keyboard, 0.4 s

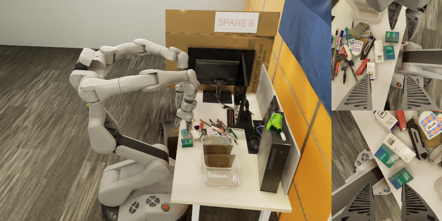R 102 1151 1453, -14 99 5, 82 14 -55, 80. L 127 1093 1636, 6 94 -34, -98 0 -18, 89. Base. Camera 1245, 0 56 83, 100 0 0

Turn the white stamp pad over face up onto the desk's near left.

B 20 -7 0.9
